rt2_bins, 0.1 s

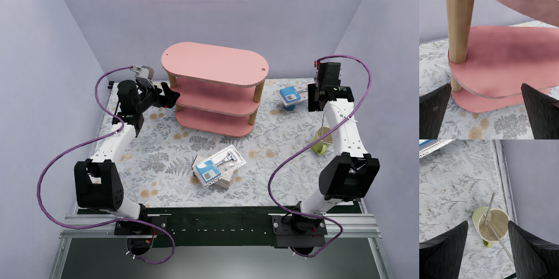R 397 -405 231, 58 -40 -71, -20 -91 35, 51. L 460 198 256, 84 -52 -17, -47 -84 26, 91. Camera -172 16 949, 51 2 -86, 0 -100 -2

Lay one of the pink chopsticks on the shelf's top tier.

0 128 128 128 128 128 127 113 128 128 128 128 128 128 0
